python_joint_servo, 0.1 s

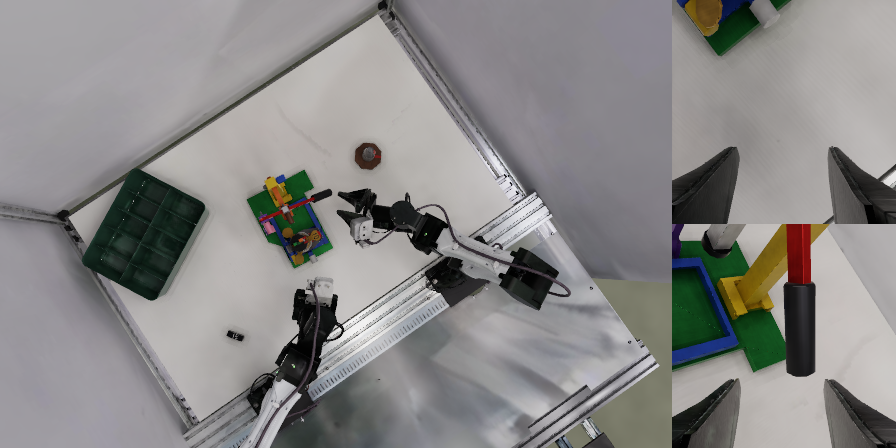R joints 26 68 27 27 -19 -37, 318 -110 177, 69 69 -22, 68 -51 53, 49. L joints -63 61 48 -38 -15 -14, 155 81 157, 51 -43 -75, -68 -74 -4, 49. Camera 205 -15 1425, 6 -4 -100, -56 -83 0
right.servo_j([0.460, 1.179, 0.468, 0.470, -0.326, -0.639])
right.gripper.move(0.049)
left.servo_j([-1.095, 1.072, 0.836, -0.664, -0.260, -0.247])
left.gripper.move(0.049)

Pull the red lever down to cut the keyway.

right.servo_j([0.461, 1.172, 0.462, 0.507, -0.316, -0.670])
left.servo_j([-1.152, 1.200, 0.757, -0.336, -0.527, -0.366])
left.gripper.move(0.048)
